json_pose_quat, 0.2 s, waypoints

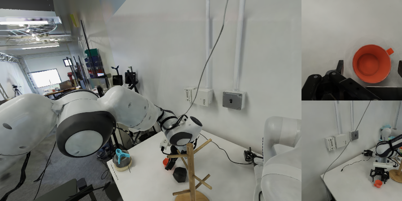R 641 42 34, -29 39 -87, 82 58 -1, 86. Camera 317 -420 641, 48 81 -32, 82 -55 -15
{"arm": {"position": [0.641, 0.042, 0.034], "rotation": [0.225, -0.447, -0.859, -0.109], "gripper": 0.086}}

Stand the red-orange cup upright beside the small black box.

{"arm": {"position": [0.646, 0.038, 0.037], "rotation": [0.217, -0.447, -0.861, -0.107], "gripper": 0.087}}
